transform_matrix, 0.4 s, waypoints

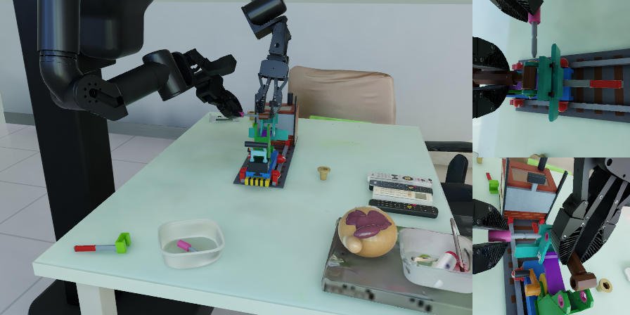R 273 172 173, 47 53 -71, 4 -81 -58, 16. L 375 141 186, -9 -36 -93, 99 4 -11, 20. Camera 648 -1114 556, -26 89 -37, 96 28 0
right matrix: 0.880 0.045 0.474 0.273 -0.243 -0.814 0.527 0.172 0.409 -0.579 -0.706 0.173; gripper: 0.016
left matrix: -0.072 0.994 -0.086 0.375 0.934 0.037 -0.355 0.141 -0.350 -0.105 -0.931 0.186; gripper: 0.020

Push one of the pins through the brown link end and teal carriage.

right matrix: 0.880 0.045 0.473 0.273 -0.243 -0.814 0.528 0.172 0.409 -0.579 -0.705 0.173; gripper: 0.000
left matrix: -0.068 0.994 -0.084 0.374 0.934 0.034 -0.354 0.140 -0.349 -0.102 -0.931 0.182; gripper: 0.000
